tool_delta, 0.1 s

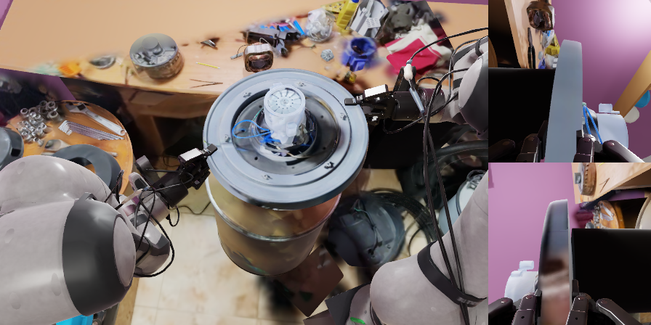R 278 773 535, -99 11 7, 10 99 -12, 32. L -79 795 405, 70 2 71, -10 -99 12, 33. Camera 998, 0 90 43, 100 0 0

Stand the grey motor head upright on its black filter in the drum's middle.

R496506495506501493468 L498498502498499508467
